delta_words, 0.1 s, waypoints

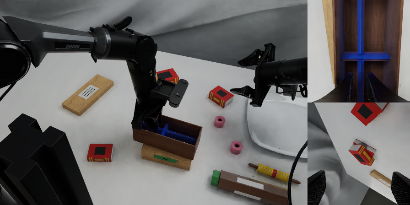R 233 456 540, -53 61 59, -31 50 -81, 76. L 4 516 434, 17 98 -7, -38 0 -93, 15. Camera 616, 0 72 70, 100 0 0

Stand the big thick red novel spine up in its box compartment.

R left 13 down 15 away 7 tipaway 3 ccw 7 tipright 9 open 4 L up 30 away 1 tipright 1 close 1
